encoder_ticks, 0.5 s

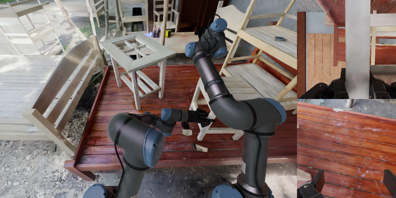R joints -81 -124 -40 -69 91 -6, 864 -293 476, 59 11 -80, 24 -97 4, 87. L joints -121 -124 -104 28 32 -167, 396 -342 282, 1 -98 -18, 100 2 -4, 30. Camera -67 33 952, 69 3 -73, 1 -100 -3
1129,633,1593,1262,3085,1983,87,676,641,864,2372,2417,152,30

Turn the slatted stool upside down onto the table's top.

1061,635,1599,1085,3247,2084,88,758,775,897,1843,2287,447,0
